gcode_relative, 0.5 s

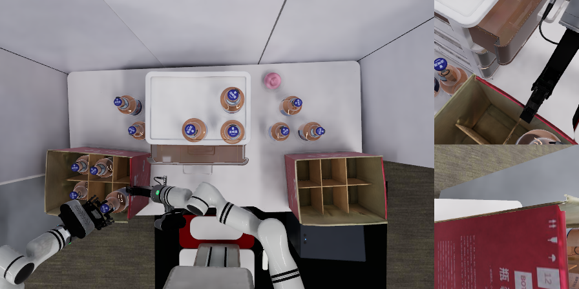R 309 262 255, 1 76 -64, 5 64 76, 22. L 268 317 362, 20 -30 -93, -82 -57 1, 28. Camera 483 -62 1400, -2 3 -100, -2 -100 -3

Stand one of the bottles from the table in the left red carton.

T1 G91 G1 X0.0 Y0.0 Z0.0 A0.0 B0.0 C0.0 S0.0
T2 G91 G1 X-0.3 Y-0.4 Z-26.8 A0.0 B0.0 C0.0 S0.0
